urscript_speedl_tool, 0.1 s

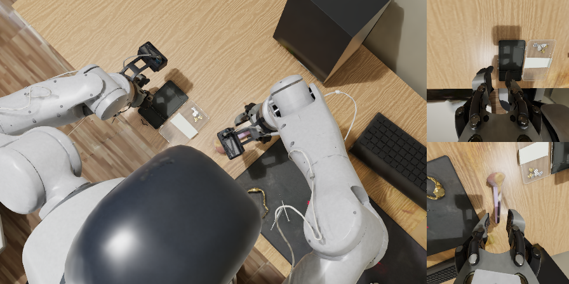R 84 1196 234, -34 94 -4, -46 -12 88, 37. L -171 1201 329, 26 93 25, 71 0 -70, 24. Camera 1275, 0 99 17, 100 0 0

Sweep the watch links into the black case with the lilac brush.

halt
